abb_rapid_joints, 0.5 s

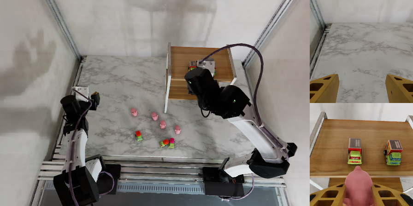R joints 53 85 109 -68 45 31, 301 -120 414, 86 -5 -50, -2 -100 5, 21. L joints 22 56 31 2 20 9, 336 369 212, 93 -2 -36, -2 -100 0, 49. Camera -127 47 978, 48 0 -88, 3 -100 2
T_ROB_R: MoveAbsJ [52.8,84.8,109.0,-68.2,45.3,30.6], vmax, fine, tool0;
T_ROB_R: g_MoveTo 21.1;
T_ROB_L: MoveAbsJ [22.0,56.4,31.5,2.3,20.1,9.4], vmax, fine, tool0;
T_ROB_L: g_MoveTo 49.3;

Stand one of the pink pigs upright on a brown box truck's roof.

T_ROB_R: MoveAbsJ [53.0,84.2,109.4,-65.6,44.0,30.1], vmax, fine, tool0;
T_ROB_R: g_MoveTo 18.8;
T_ROB_L: g_MoveTo 50.4;
